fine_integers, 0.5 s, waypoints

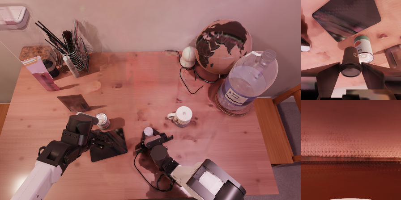R 398 2 13, 85 33 -41, -36 93 0, 41. L 351 193 160, 46 -13 -88, 29 96 1, 35. Camera 150 6 865, 43 -2 -90, -2 -100 1
39799,157,1329,-3690,19649,2371,4112,35091,19326,15998,3940,26122,-891,3506

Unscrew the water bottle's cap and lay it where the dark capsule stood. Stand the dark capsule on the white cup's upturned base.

39798,114,1304,-3723,19693,2378,8755,35091,19326,15998,3930,26152,-955,0
